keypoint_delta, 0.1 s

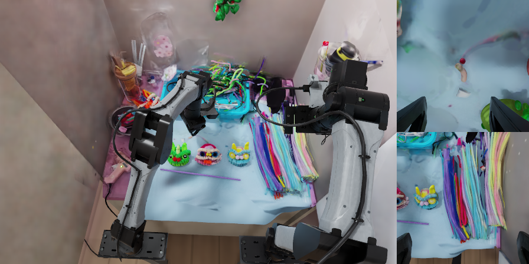R 278 546 372, 0 89 46, 100 1 -3, 97. L -39 794 528, -9 100 -1, 43 3 -90, 58. Camera 860, -1 84 54, 100 1 0

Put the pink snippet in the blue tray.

R500500500495500500504500500 L500510497488497496498502486
